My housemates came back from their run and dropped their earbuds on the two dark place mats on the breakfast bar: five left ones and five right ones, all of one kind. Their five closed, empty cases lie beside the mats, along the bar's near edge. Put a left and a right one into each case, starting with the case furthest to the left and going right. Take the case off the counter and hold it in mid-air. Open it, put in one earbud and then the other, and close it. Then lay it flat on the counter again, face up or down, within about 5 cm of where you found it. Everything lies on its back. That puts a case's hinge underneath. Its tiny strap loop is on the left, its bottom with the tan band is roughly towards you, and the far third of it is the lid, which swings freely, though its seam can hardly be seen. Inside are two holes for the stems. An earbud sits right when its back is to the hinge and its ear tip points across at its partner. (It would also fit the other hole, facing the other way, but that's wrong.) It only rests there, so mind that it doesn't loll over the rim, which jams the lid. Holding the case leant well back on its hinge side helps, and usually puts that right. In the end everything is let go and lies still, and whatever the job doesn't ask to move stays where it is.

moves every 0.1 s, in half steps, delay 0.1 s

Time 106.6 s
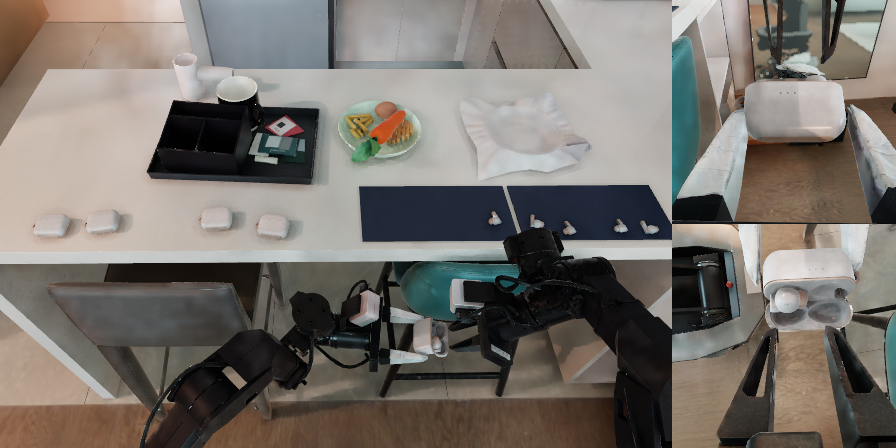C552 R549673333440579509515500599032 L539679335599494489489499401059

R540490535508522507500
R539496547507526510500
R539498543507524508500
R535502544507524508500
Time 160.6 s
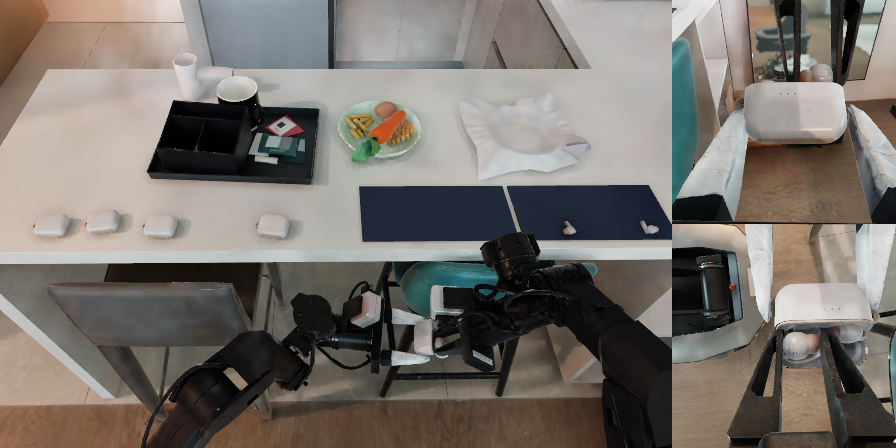C552 R541676330442581505511501599023 L539678334599493489489498401059

hold
R500500500498500501514
R500500500500500500505
hold
hold
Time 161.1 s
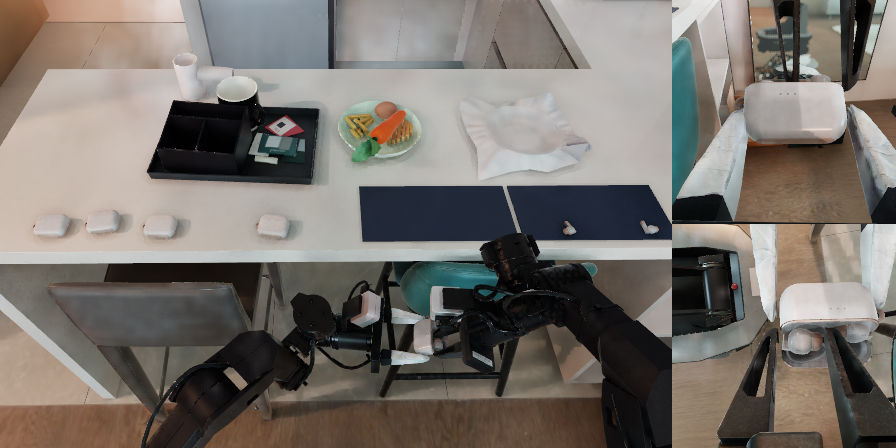C552 R541676330442581505511502599029 L539679335599493489489498401059

hold
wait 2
R509494500
R516488500
R528484501
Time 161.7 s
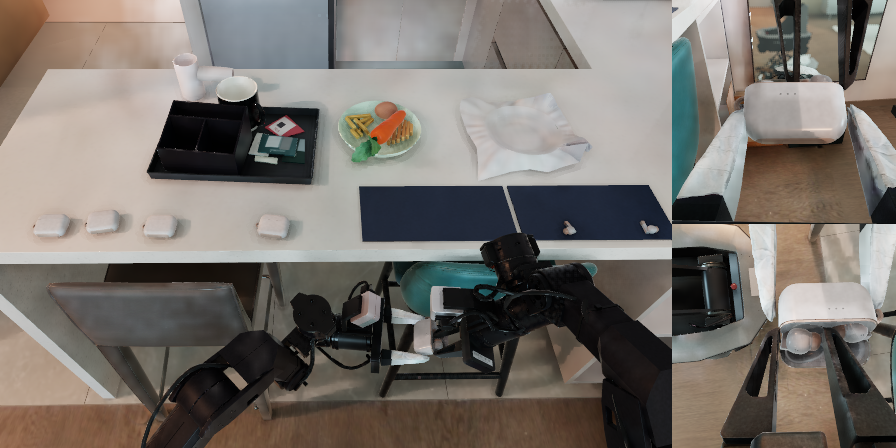C552 R541676329442581505510502599028 L539679335599493489489498401059

R532480501
R532498505504504512500
R528516510505504522500
R530538509501504527472
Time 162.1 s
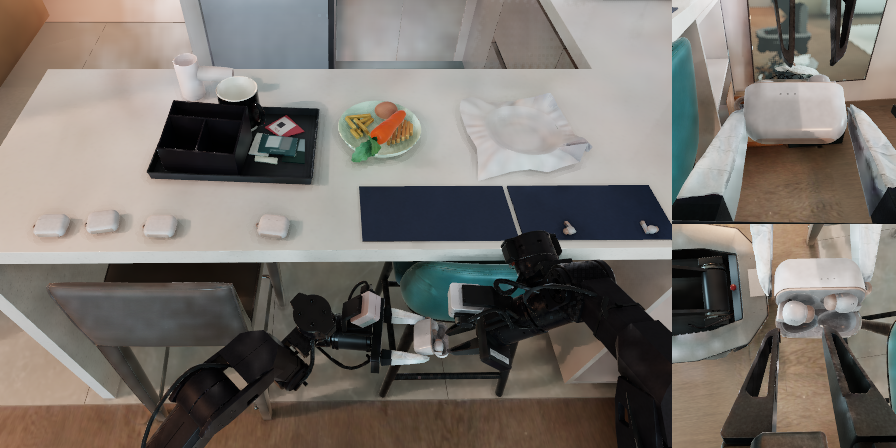C552 R546674330438578506510501599028 L539679335599493489489498401059

R526548511501502531472
R508552511500502525486
R492550511497502515500
R479524507499500507500
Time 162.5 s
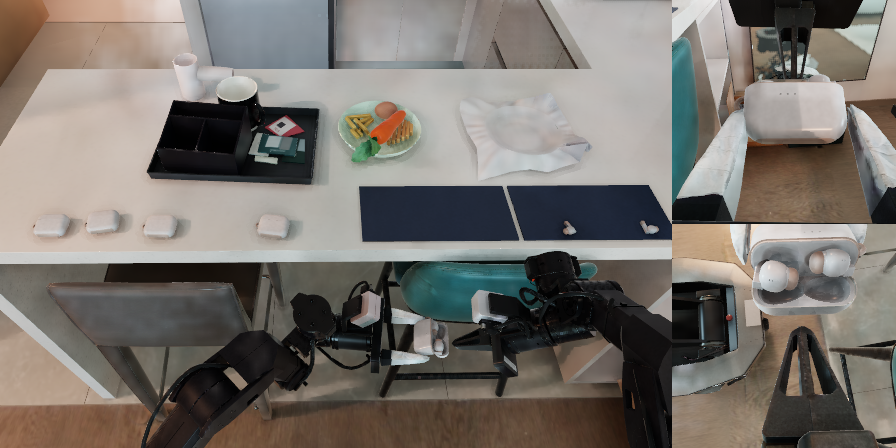C552 R549682332424565508511501599000 L539679335599493489489498401059

R480506504
R490486503
R504474503
R506466503
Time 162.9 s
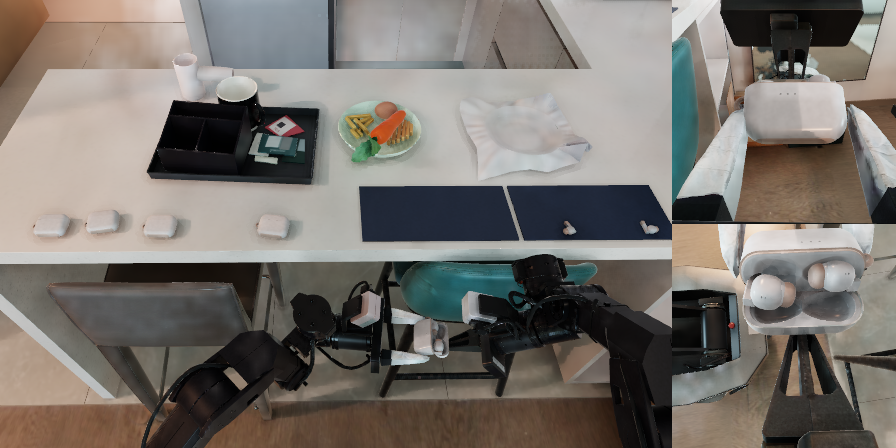C552 R546684333423564507511503599000 L539679335599493489489498401059

R503464505
R495466503
R488468502
R485472501
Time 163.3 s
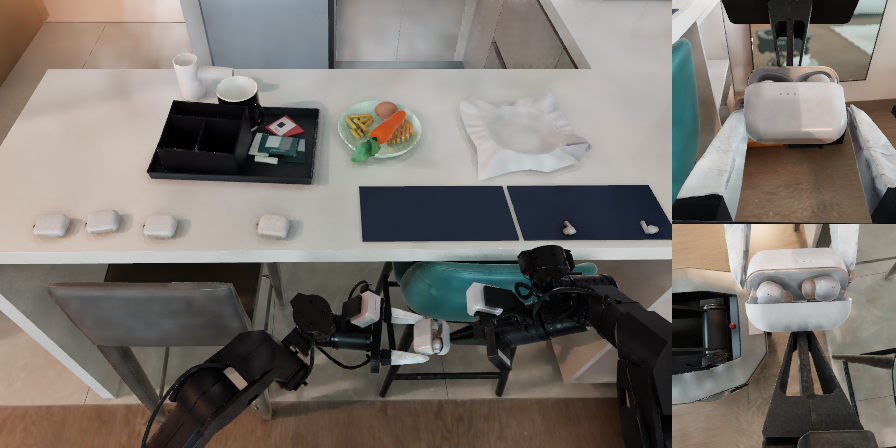C552 R547678333423564508512503599000 L539678335599493489489498401059

R483476502
R482484501
R482488501 L503500496
R490482499 L504502495
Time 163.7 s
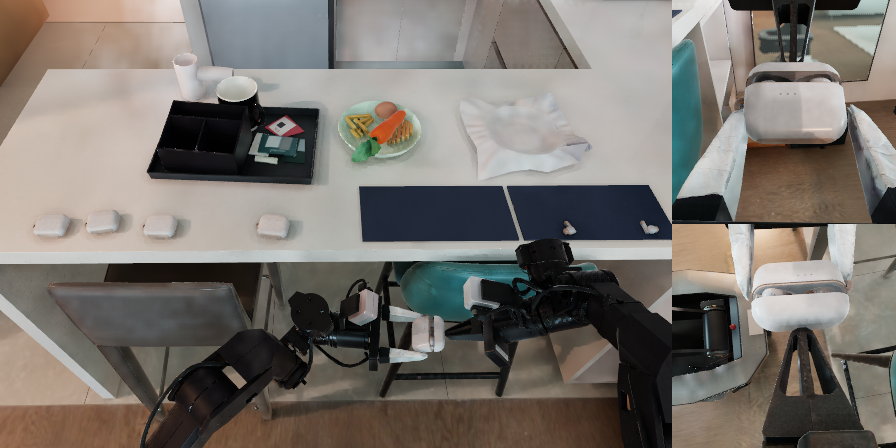C552 R545675334424565508513503599000 L539678336599493490490499401059

R499474498503496505500 L504502495
R506464499503498505500 L503502494
R514460501 L503500496
R511474503 L500500500
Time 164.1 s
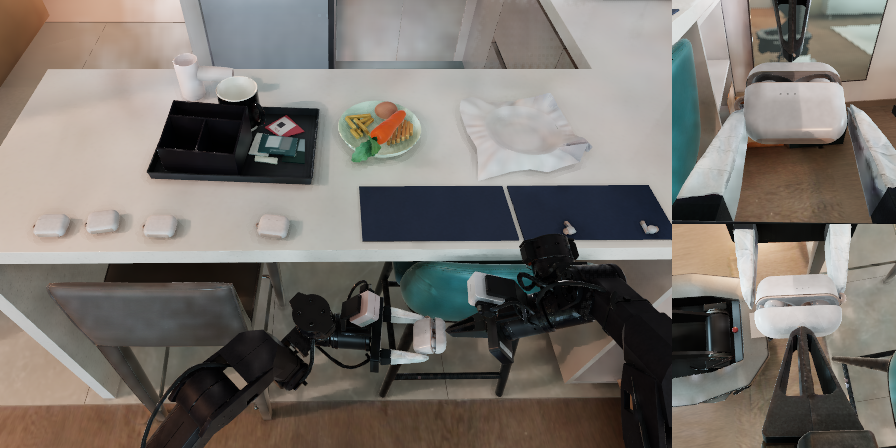C552 R546671333423563507512503599000 L539679334599493489489498401059

R507488505 L497498506
L496498505
L496498505
L497498504
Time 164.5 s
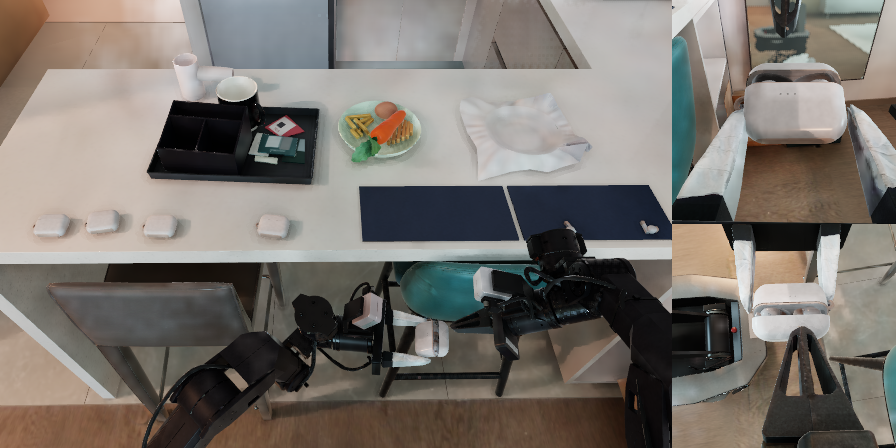C552 R547668334423563508512502599000 L540679334599494489488498401059

hold
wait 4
R495506498498498483500
R490514494496496468500
R484512495496494463500
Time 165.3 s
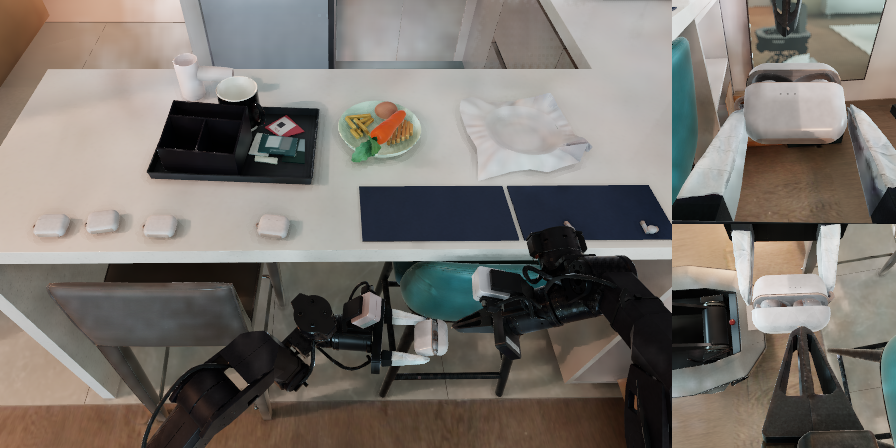C552 R547669334428569508512501599000 L540679334599494489489498401059

R486514496494496464500
R481514499496498480500
R475516500497498495500
R491518500
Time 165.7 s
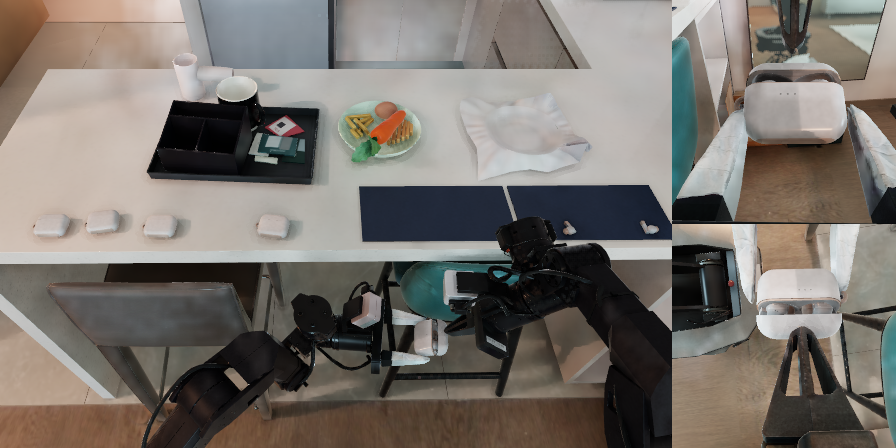C552 R544671333442581505511502599000 L540679334599494489489498401059

R505518502500500500500
R513520500
R516522496
R512526496
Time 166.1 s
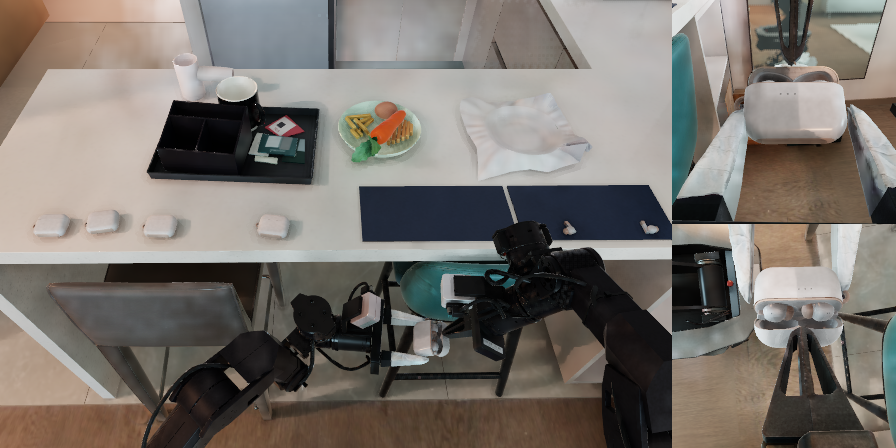C552 R545674333442581505510501599000 L539680334599494489489497401059

R505530497
R507516496
R512500496
R501482497
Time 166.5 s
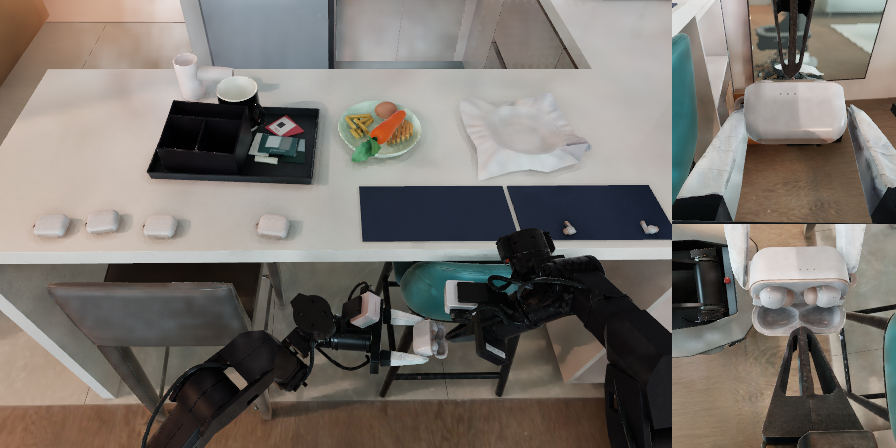C552 R547677333442581505510501599000 L539679335599494489489497401059

R488468502
R488476502
R493492499 L501504502
L501504502
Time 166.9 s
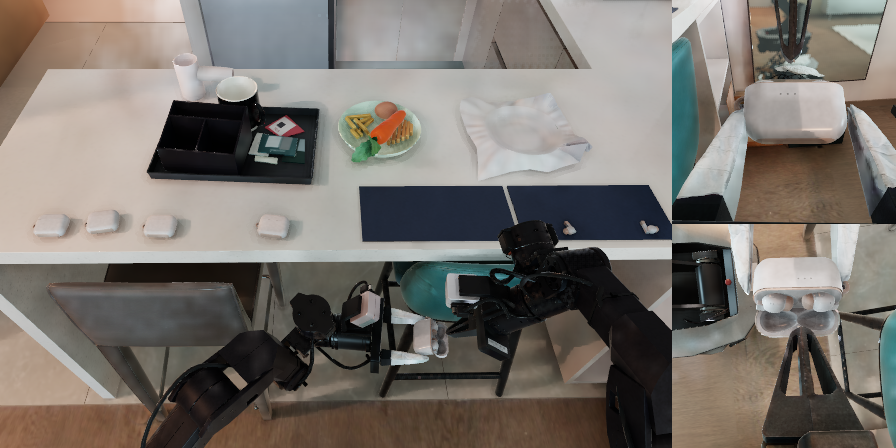C552 R546673333442581506510501599000 L539678335599493489489498401059

L500506500
L498504501
hold
L500504500
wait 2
R502502504500500509540
R504502507502502517540
R504506507502504517540
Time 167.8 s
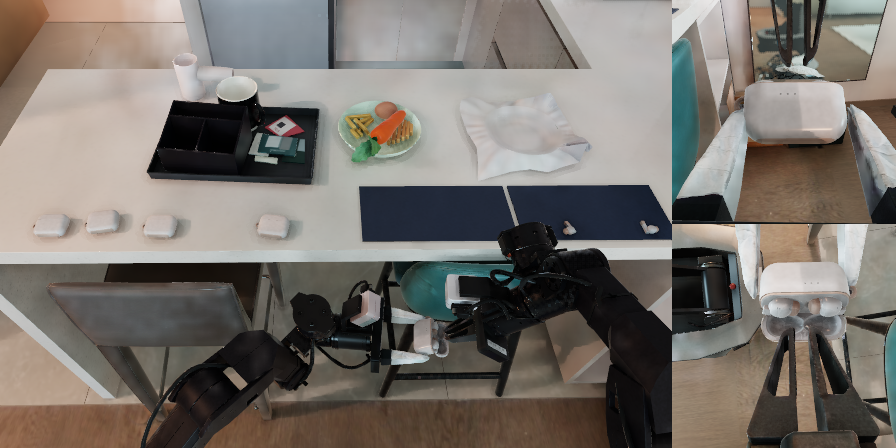C552 R545673333439579505510502599020 L539678335599493489489498401059

R499508503503502514535
R492510502503500514522
R489508501502500512509
R495504503502502508500
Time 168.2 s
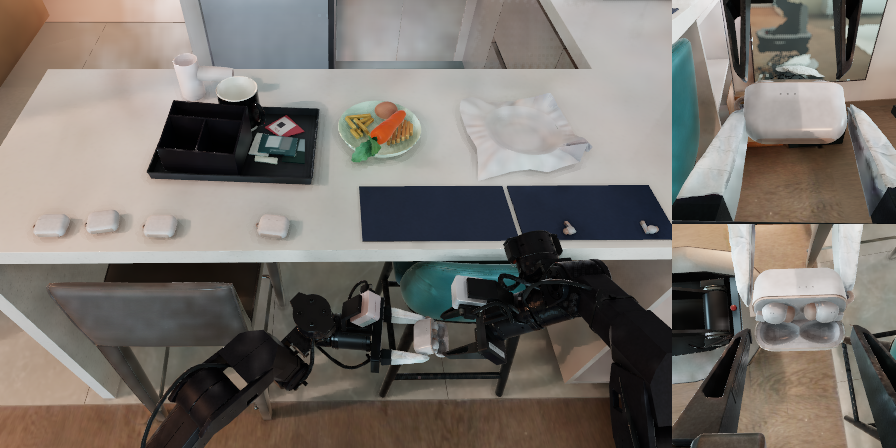C552 R544675333431572506511503599064 L539678335599493489489498401059

R494504501
R491504500501500502500
R488504499
R489504501
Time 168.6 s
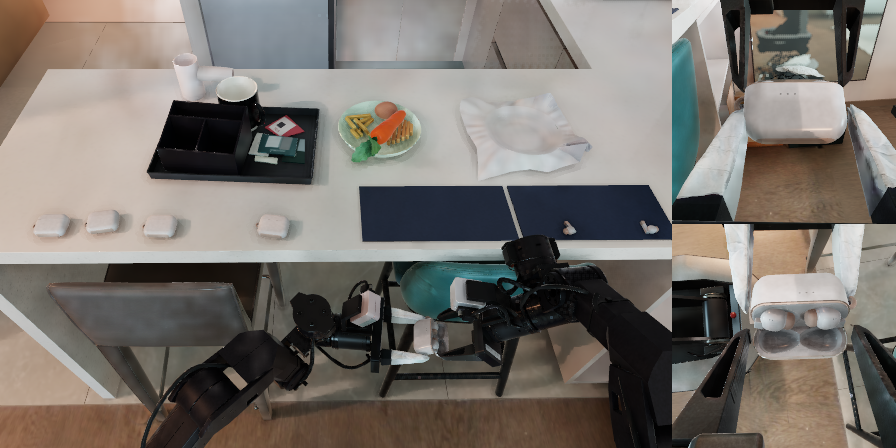C552 R543676333429570506512503599065 L539678335599493489489498401059

R492504502
R496502502
hold
hold
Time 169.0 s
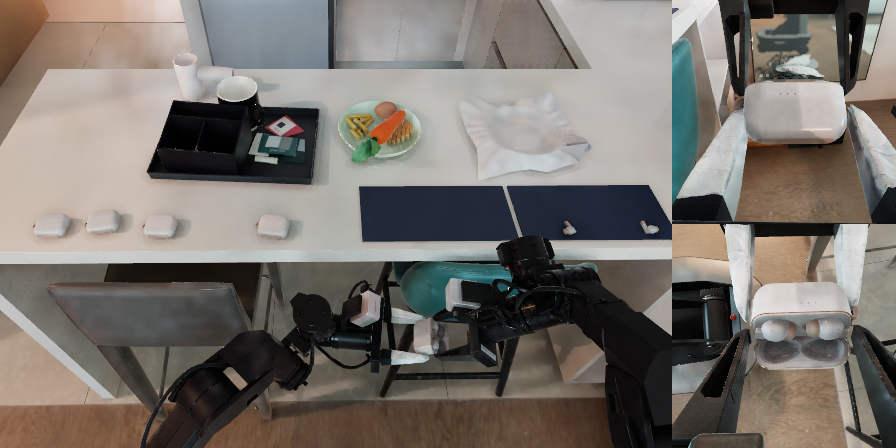C552 R542677334429570506511502599065 L539678335599493489489498401059

hold
R499500503502498499495
R497500504500498500495
R497498504500500500493
R498500501500500500495
hold
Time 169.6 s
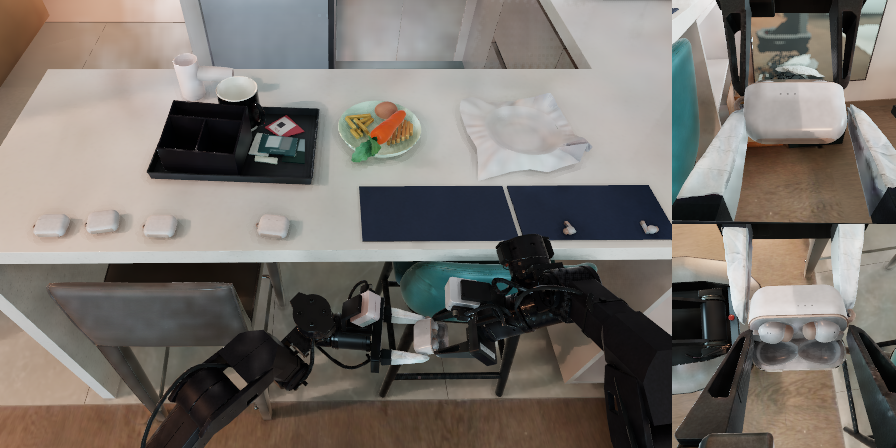C552 R541677334429570507511502599058 L539678335599493489489498401059

hold
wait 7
R500500500500500500494
R500500500500500500494
hold
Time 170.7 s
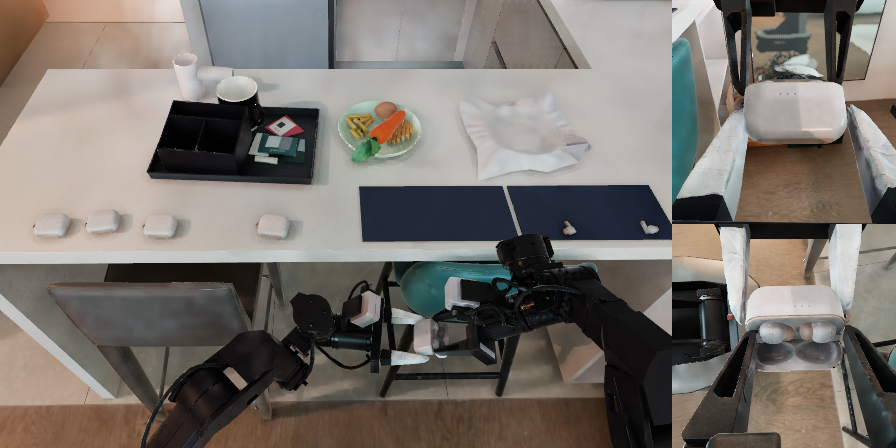C552 R541677334429570507511501599054 L539678335599493489489498401059

hold
hold
R505498502500500500504
R509498504
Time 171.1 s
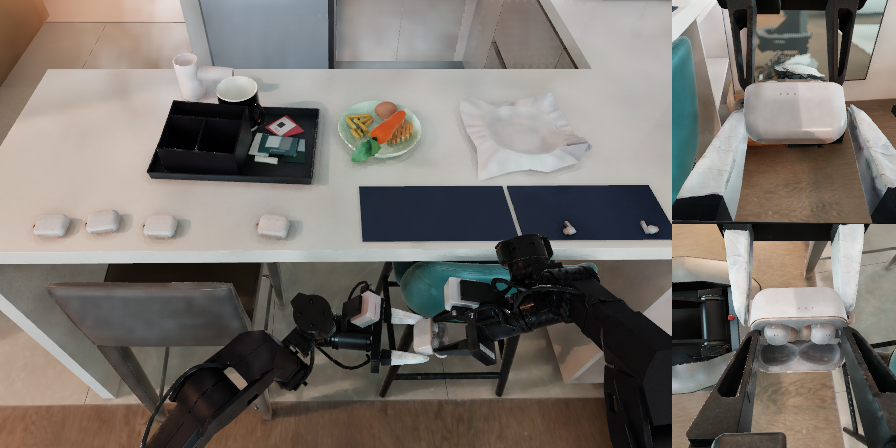C552 R541677334429570506511502599052 L539679335599494489489498401059

R514494504
R516492505
R512494505
R506498503
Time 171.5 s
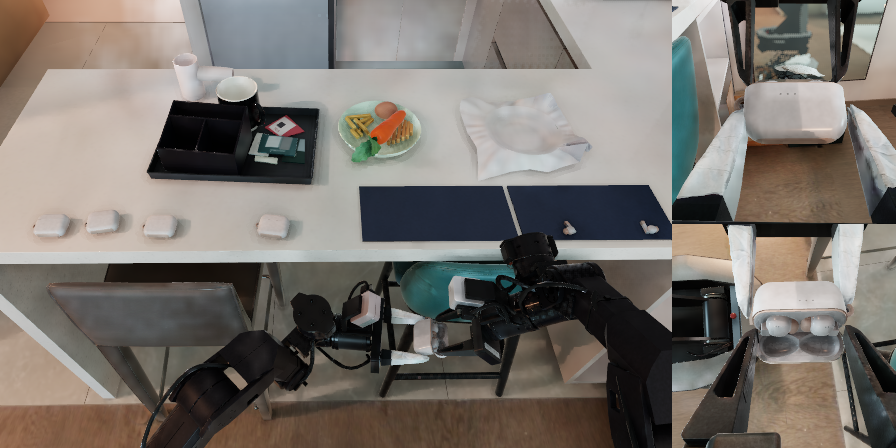C552 R543675334429570506510502599054 L539679335599494489489498401059

R504500503
R504500503
R504500503
R504500503
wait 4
R512496501502500495460
R521492498500500491460
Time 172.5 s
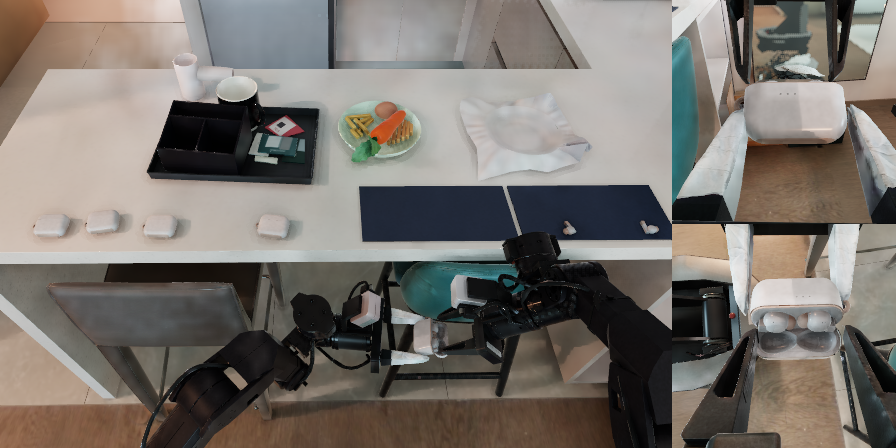C552 R543675334429570506510502599048 L539679335599494489489498401059

R526502497500502496460
R528514496500502500478
R525532496499502507495
R520544496501502515500
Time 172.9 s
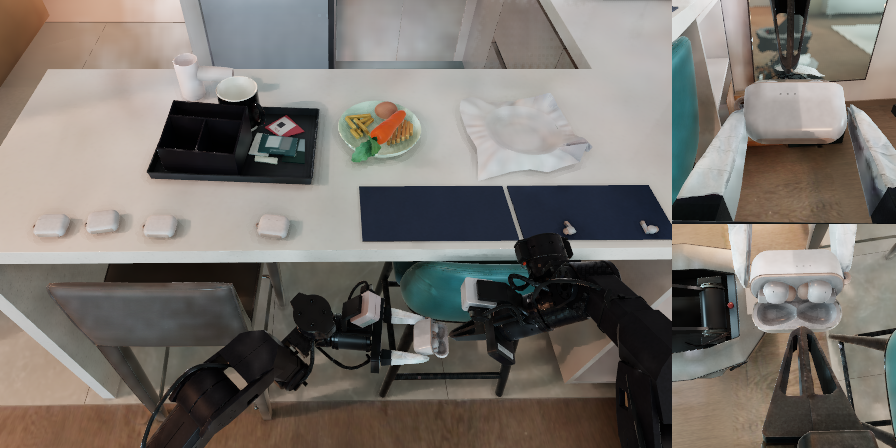C552 R548676333430571507511501599000 L539679335599494489489498401059

R502548495500500516500
R485546494496500514500
R478524496498498508500
R478506496
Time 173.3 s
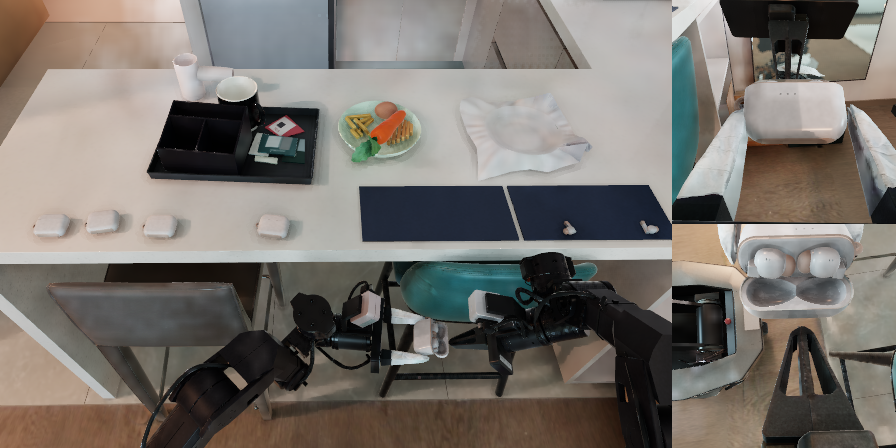C552 R548684333423564507511501599000 L539679335599494489489498401059

R489486501500500500500
R501476502
R504468503
R501466502
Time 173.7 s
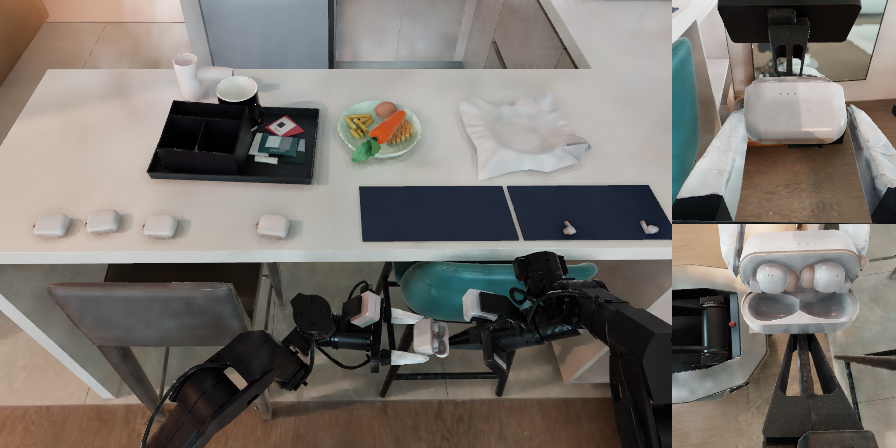C552 R547683333423564506511503599000 L539679335599493489489498401059

R494466501
R487468500
R482472501
R479478500
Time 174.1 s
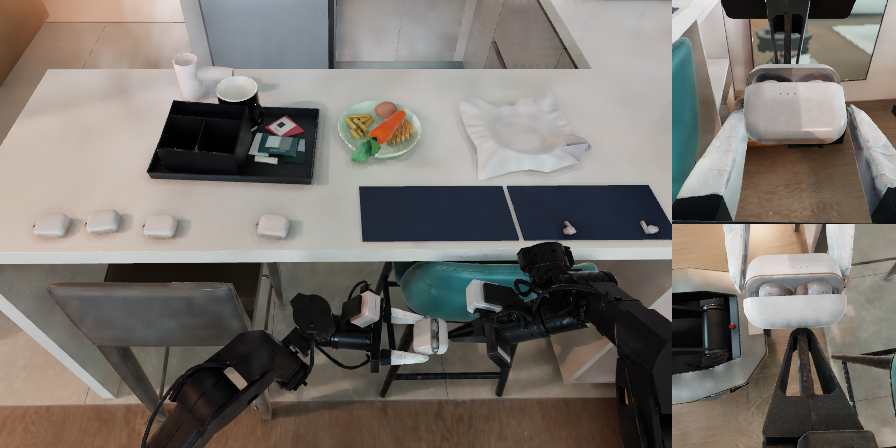C552 R546677334423564507511502599000 L539679335599493490489498401059

R481486499
R486492499
R496488497
R505482497
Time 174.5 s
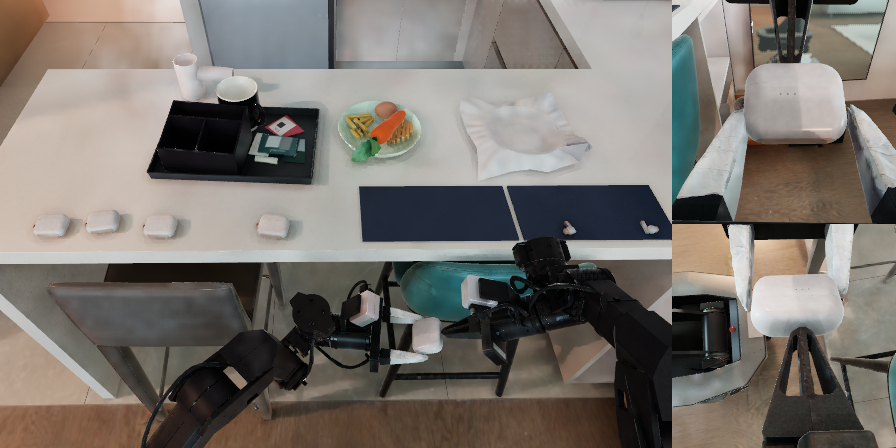C552 R544675334423564507511502599000 L539679335599494490490498401059

R513472500
R519466501
R513476502
R504490503
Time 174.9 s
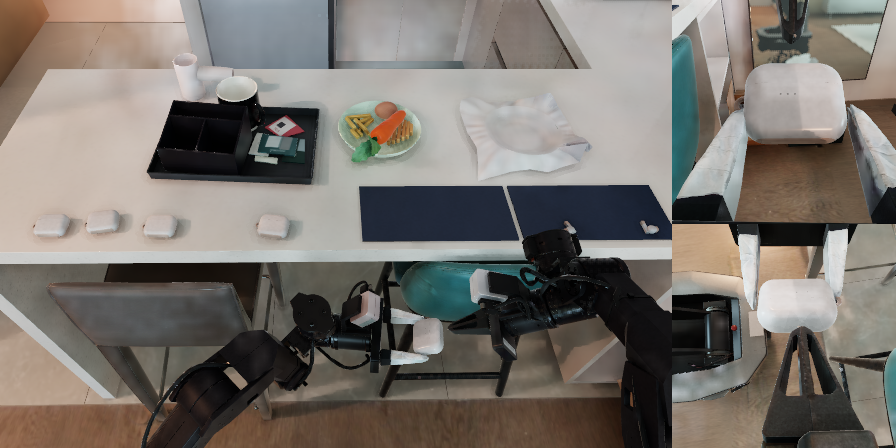C552 R546669334423564507510502599000 L539679335599494490489498401059

hold
hold
hold
R512496514501508502534 L475496516501488502490
R527494529502516504534 L450494534501476502490
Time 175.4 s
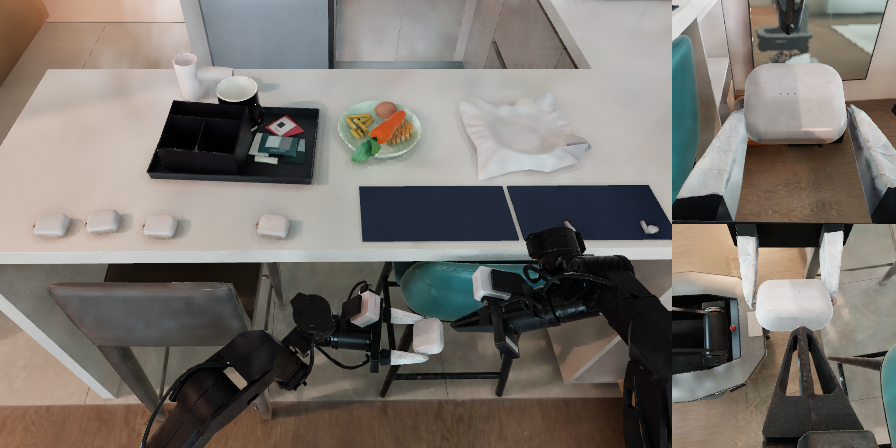C552 R547668334423563508511502599005 L539679335599494491490498400059

R525494525504514503523 L456494528500482500490
R533498523503514501505 L450496534498480501490
R543500525501518502500 L441500539496474505490
R546500525501518502500 L443500533497474504490
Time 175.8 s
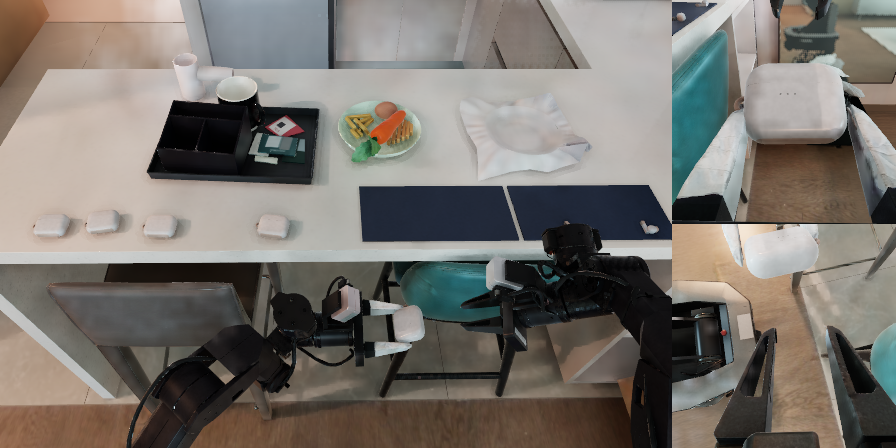C552 R552668339423562516521500598032 L530678341600495504504497400059

R550502525504518503500 L440494540499472503490
R557504526504520503500 L438496540497472504490
R553504522501518502500 L447496536496476505490
R553504522501518502500 L443496538497474504490
